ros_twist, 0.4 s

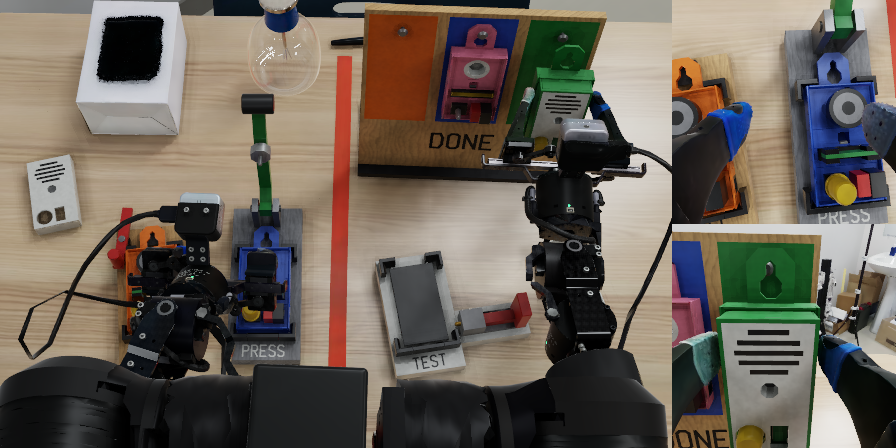R 435 -237 200, 100 -5 8, -5 -100 1, 60. L 293 124 81, 68 -11 -73, -6 -99 9, 72. Camera -99 -8 1012, 42 1 -91, 2 -100 0

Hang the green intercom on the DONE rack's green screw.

right_twist: {linear: {x: 0.001, y: 0.002, z: 0.001}, angular: {x: -0.01, y: 0.00, z: 0.00}}
right_gripper: {position: 0.019}
left_twist: {linear: {x: 0.000, y: 0.000, z: 0.000}, angular: {x: 0.00, y: 0.00, z: 0.00}}
left_gripper: {position: 0.072}
